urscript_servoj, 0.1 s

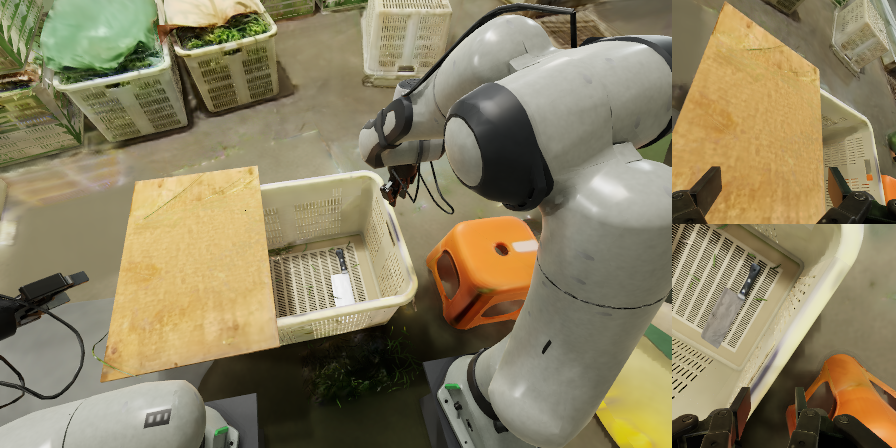R joints 33 21 -27 -129 13 141 -38, 509 -255 420, -9 -3 -100, 57 -82 -3, 40. L joints 5 -54 67 -169 -4 135 41, 292 474 580, 62 -48 -62, 7 -75 66, 88. Camera -48 19 1205, 54 -9 -84, -17 -99 0
servoj([0.5727, 0.3699, -0.4644, -2.2567, 0.2268, 2.4695, -0.6671]) # right
rq_move(138) # right
servoj([0.0821, -0.9380, 1.1752, -2.9487, -0.0704, 2.3546, 0.7162]) # left
rq_move(0) # left

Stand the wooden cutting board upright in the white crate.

servoj([0.3622, 0.4552, -0.4124, -2.1129, 0.2515, 2.3583, -1.0774]) # right
rq_move(139) # right
servoj([-0.0355, -0.8487, 1.5716, -2.8555, -0.0870, 2.2395, 0.8897]) # left
